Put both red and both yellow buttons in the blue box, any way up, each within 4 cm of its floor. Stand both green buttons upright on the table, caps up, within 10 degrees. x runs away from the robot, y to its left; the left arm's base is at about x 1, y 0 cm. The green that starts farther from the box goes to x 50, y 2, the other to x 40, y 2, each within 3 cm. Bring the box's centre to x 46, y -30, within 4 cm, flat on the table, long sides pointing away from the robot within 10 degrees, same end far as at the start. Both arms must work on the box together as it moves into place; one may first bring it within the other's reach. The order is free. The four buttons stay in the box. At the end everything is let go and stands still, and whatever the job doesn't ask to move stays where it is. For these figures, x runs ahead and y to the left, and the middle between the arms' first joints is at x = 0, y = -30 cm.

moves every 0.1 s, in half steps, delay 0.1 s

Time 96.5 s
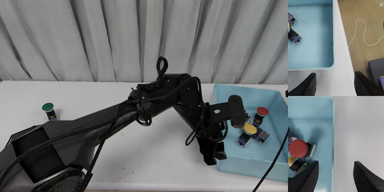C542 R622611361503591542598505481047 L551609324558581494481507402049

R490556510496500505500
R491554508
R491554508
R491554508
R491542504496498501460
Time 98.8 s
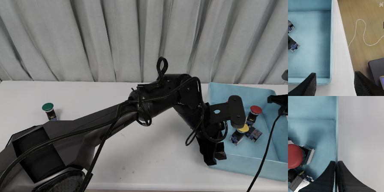C542 R615620365503590543598506479003 L551610324558581494481507402049

R465516495494492502497
R463518496494492502497
R465518495494492502497
R469518494492492503497
R473518492492494503497
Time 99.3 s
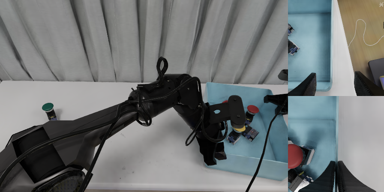C542 R613620366503590543598506479003 L551610324558581494481507402049

R476518492492494503497
R476518492492494503497
R476518492492494503497
R476518492492494503497
R479518490492494503497
R482518491492494503497
R484516491494494502497
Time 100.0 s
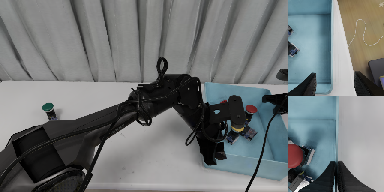C542 R612620366503590544598507480003 L551610324558581494481507402049

R486516490494494502497
R486516490494494502497 L507508503
R486516490494494502497 L512516507
R486516490492494503497 L514524507
R484516491492494503497 L516528506500502500500
R484516491494494502497 L517530503
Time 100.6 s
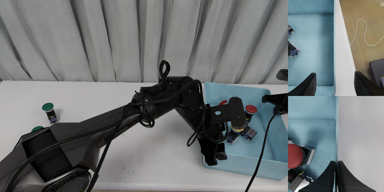C542 R612620366503590544598506480003 L553613325558581494481507402049

R484516491494494502497 L518528502
R486516490494494502497 L513516501
R486516490492494503497 L513512498502502499500
R486516490492494503497 L515510497
R484516491494494502497 L514510495
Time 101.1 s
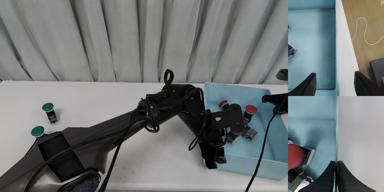C542 R612620366503590544598506480003 L554619326558582494481506402049

R486516490494494502497 L511506495
R486516490492494503497 L511506495502502499500
R486516490492494503497 L512506497
R484516491494494502497 L512508497
R484516491494494502497 L511508495
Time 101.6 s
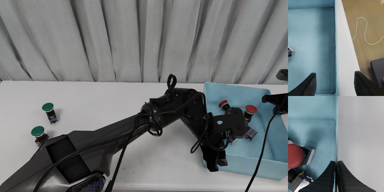C542 R612620366503590544598506480003 L556622326557582493480506402049

R486516490492494503497 L509502496501502497460
R486516490492494503497 L508498497501502497460
R484516491494494502497 L508492497502502496467
R484516491494494502497 L505492497502500499486
R486516490492494503497 L504492499
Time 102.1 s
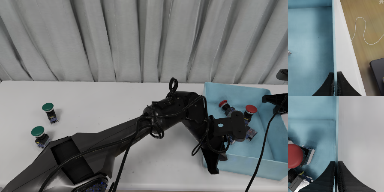C542 R612620366503590544598506480003 L557623325557582492479506402004

R486516490492494503497 L504492499
R483516490492494503497 L504492499
R486516490492494503497 L503492501
R486516490492494503497 L503492501
R486516490492494503497 L503492501
R484516491492494503497 L503492501
R484516491494494502497 L504492499
R484516491492494503497 L503492501
R486516490492494503497 L503492501
R484516491494494502497 L503492501
R489502495496498501497 L499490498
R493488500500500500497 L494488499500498500498
R471478503500498500497 L477476499
R450468505498494501497 L457466498500496500498
R428468508500492500497 L440468497
R416468511501492502497 L430472497499496498498
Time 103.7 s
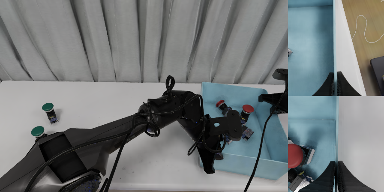C542 R608620366502591542598507480003 L553622325556582494480506402003

R412470513504492499497 L428480498501496497498
R410472517504492499497 L427482499501496497498
R412472516506492498497 L428484501501496497498
R411472519506492498497 L428484501502496496498
R411472519507492500497 L428486501502496496498
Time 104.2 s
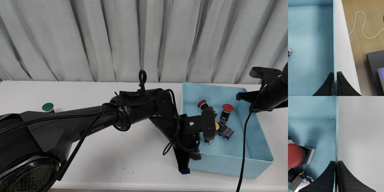C542 R590619368500592540598507484003 L537621324555583494484504401003

R411472519509492499497 L429486502502496496498
R413472521509492499497 L430486504502496496498
R414472522509492499497 L430488504502496496498
R412472523509492499497 L428488505502496496498
R411472526509492499497 L430488507502494496498
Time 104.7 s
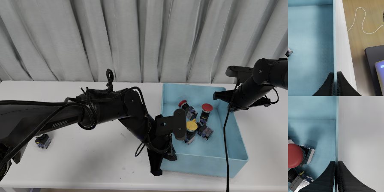C542 R571619369498592539599507487003 L519621324555583496488504401003

R410472527509492499497 L430488507502494496498
R410472527509492499497 L430488507502494496498
R428472525509492499497 L444488507504496495498
R444472524509494499497 L458490506504498495498
R457472522509496499497 L470488506504498495498
